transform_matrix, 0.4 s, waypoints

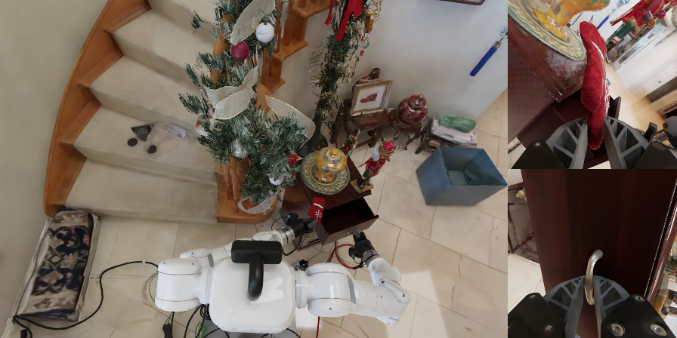R 379 -500 -69, 83 18 -53, 50 20 84, 9. L 395 -278 39, 53 -80 -27, -47 -54 70, 11. Camera -157 3 1382, 52 1 -85, 4 -100 1
right matrix: -0.258 0.500 0.827 0.379 0.963 0.204 0.177 -0.500 -0.080 0.842 -0.534 -0.069; gripper: 0.009
left matrix: 0.706 -0.469 0.532 0.395 0.243 -0.544 -0.803 -0.278 0.665 0.696 -0.270 0.039; gripper: 0.011

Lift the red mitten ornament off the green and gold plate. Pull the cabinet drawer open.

right matrix: -0.260 0.499 0.827 0.367 0.962 0.204 0.180 -0.505 -0.079 0.843 -0.533 -0.069; gripper: 0.000
left matrix: 0.660 -0.555 0.507 0.387 0.185 -0.535 -0.825 -0.274 0.729 0.638 -0.250 0.047; gripper: 0.000
